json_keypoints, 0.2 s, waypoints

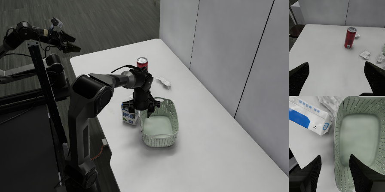R 281 -94 116, 3 16 -99, 95 -30 -2, 50. L 110 307 257, 87 1 -50, 4 -100 6, 99. Camera 20 -824 912, 26 70 -67, 93 -36 0
{"right": {"points": [277.1, -113.9, 234.7, 247.4, -83.7, 117.1, 314.4, -104.5, 115.8]}, "left": {"points": [6.1, 305.9, 316.6, 112.6, 247.2, 260.4, 107.5, 366.1, 253.0]}}

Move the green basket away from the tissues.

{"right": {"points": [278.0, -112.3, 207.1, 248.5, -81.9, 89.5, 315.5, -102.7, 88.3]}}
